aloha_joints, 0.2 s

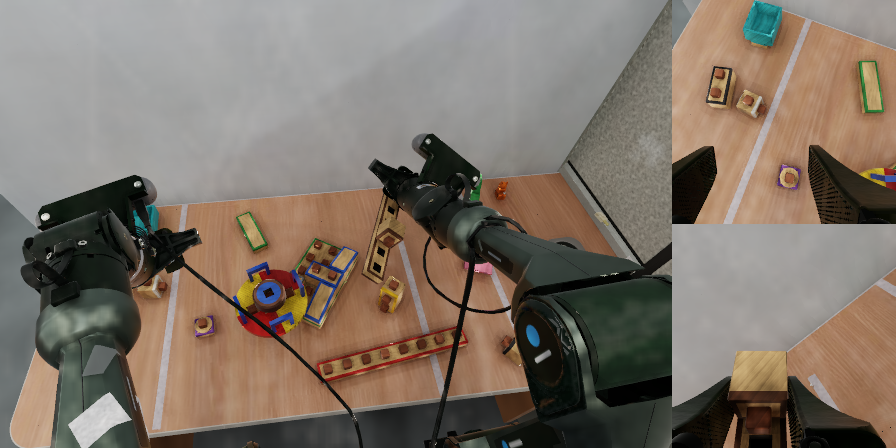R joints 3 91 -46 53 -5 -12, 426 -132 141, 81 1 -59, -37 -77 -52, 31. L joints 21 67 -51 0 48 0, 265 267 199, 48 20 -85, 39 -92 0, 59. Camera -31 33 657, 59 -6 -80, -10 -100 0
[0.375, 1.172, -0.886, -0.004, 0.838, -0.005, 0.59, 0.059, 1.592, -0.804, 0.934, -0.080, -0.203, 0.31]

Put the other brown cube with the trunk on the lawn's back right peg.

[0.375, 1.172, -0.886, -0.004, 0.838, -0.005, 0.60, 0.053, 1.650, -0.901, 1.014, 0.108, 0.072, 0.00]
